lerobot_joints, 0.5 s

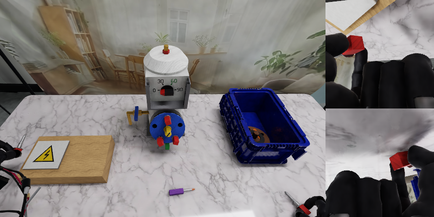R joints -132 -49 86 -98 -12 30 -42, 293 -463 19, 66 28 -70, -39 92 0, 15, tips -10 -145 193, -1 -160 185, -30 -138 95, -13 -136 83, 2 -128 80. L joints 108 -22 -75 -104 -30 44 42, 430 482 125, 62 -36 -70, 31 93 -21, 19, tips -29 153 183, -19 169 179, -29 139 86, -18 136 76, 1 130 70. Camera 166 -11 624, 68 0 -73, 0 -100 0
{"right_j1.pos": -132.0, "right_j2.pos": -48.7, "right_j3.pos": 86.2, "right_j4.pos": -98.0, "right_j5.pos": -12.0, "right_j6.pos": 29.5, "right_j7.pos": -41.9, "right_grip.pos": 17, "right_thumb_x.pos": -10.0, "right_thumb_y.pos": -145.3, "right_thumb_z.pos": 193.3, "right_index_x.pos": -1.0, "right_index_y.pos": -159.6, "right_index_z.pos": 185.0, "right_middle_x.pos": -29.7, "right_middle_y.pos": -137.6, "right_middle_z.pos": 94.6, "right_ring_x.pos": -13.3, "right_ring_y.pos": -136.5, "right_ring_z.pos": 82.5, "right_little_x.pos": 1.9, "right_little_y.pos": -128.4, "right_little_z.pos": 80.2, "left_j1.pos": 108.0, "left_j2.pos": -21.7, "left_j3.pos": -75.3, "left_j4.pos": -104.3, "left_j5.pos": -30.3, "left_j6.pos": 43.8, "left_j7.pos": 41.7, "left_grip.pos": 20, "left_thumb_x.pos": -29.2, "left_thumb_y.pos": 153.3, "left_thumb_z.pos": 183.5, "left_index_x.pos": -19.3, "left_index_y.pos": 168.9, "left_index_z.pos": 178.5, "left_middle_x.pos": -29.0, "left_middle_y.pos": 139.1, "left_middle_z.pos": 85.7, "left_ring_x.pos": -17.9, "left_ring_y.pos": 136.1, "left_ring_z.pos": 75.8, "left_little_x.pos": 1.0, "left_little_y.pos": 130.4, "left_little_z.pos": 69.7}

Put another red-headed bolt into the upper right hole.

{"right_j1.pos": -138.5, "right_j2.pos": -47.1, "right_j3.pos": 93.4, "right_j4.pos": -108.6, "right_j5.pos": -6.6, "right_j6.pos": 33.4, "right_j7.pos": -38.8, "right_grip.pos": 0, "right_thumb_x.pos": -10.1, "right_thumb_y.pos": -145.2, "right_thumb_z.pos": 193.4, "right_index_x.pos": -1.1, "right_index_y.pos": -159.8, "right_index_z.pos": 185.1, "right_middle_x.pos": -29.8, "right_middle_y.pos": -137.6, "right_middle_z.pos": 94.6, "right_ring_x.pos": -13.3, "right_ring_y.pos": -136.5, "right_ring_z.pos": 82.5, "right_little_x.pos": 1.8, "right_little_y.pos": -128.5, "right_little_z.pos": 80.1, "left_j1.pos": 110.0, "left_j2.pos": -22.7, "left_j3.pos": -55.4, "left_j4.pos": -113.2, "left_j5.pos": -1.0, "left_j6.pos": 42.0, "left_j7.pos": 57.3, "left_grip.pos": 0, "left_thumb_x.pos": -29.3, "left_thumb_y.pos": 153.2, "left_thumb_z.pos": 183.5, "left_index_x.pos": -19.3, "left_index_y.pos": 169.1, "left_index_z.pos": 178.6, "left_middle_x.pos": -29.0, "left_middle_y.pos": 139.1, "left_middle_z.pos": 85.6, "left_ring_x.pos": -18.0, "left_ring_y.pos": 136.1, "left_ring_z.pos": 75.8, "left_little_x.pos": 1.0, "left_little_y.pos": 130.5, "left_little_z.pos": 69.6}
